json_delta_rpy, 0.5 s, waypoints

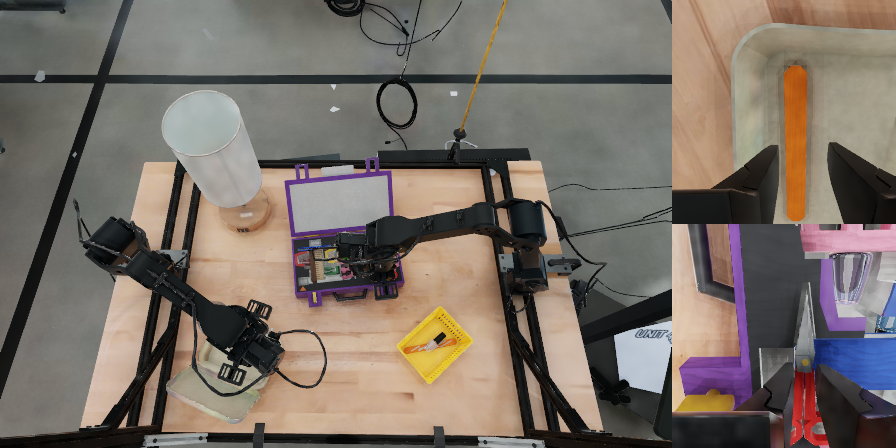R 19 -95 56, 0 0 -100, 99 11 0, 10. L -168 215 59, 0 0 -100, -95 32 0, 24. Camera -299 4 1055, 41 1 -91, 1 -100 -1

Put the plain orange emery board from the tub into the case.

{"right": {"position": {"x": 0.0, "y": 0.0, "z": -1.2}, "rotation": {"roll": -0.1, "pitch": 0.0, "yaw": 0.0}, "grip": 0.00}, "left": {"position": {"x": 0.0, "y": 0.2, "z": -0.1}, "grip": 0.31}}
